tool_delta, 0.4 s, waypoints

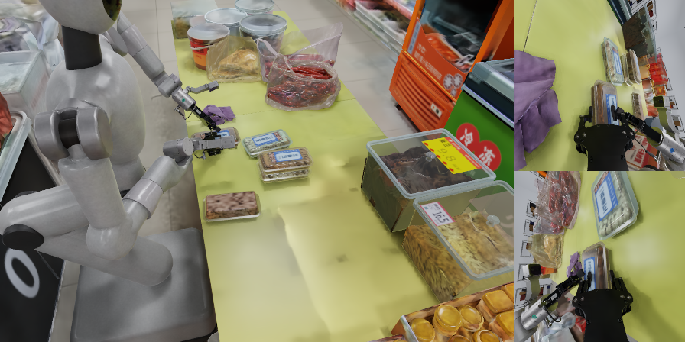R -149 850 1034, 41 52 75, 17 76 -62, 44. L -163 847 1116, 73 52 -45, 16 -76 -63, 44. Camera 887, 0 70 72, 100 0 0

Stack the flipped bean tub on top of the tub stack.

R499496502499501500489 L496502501500500500488
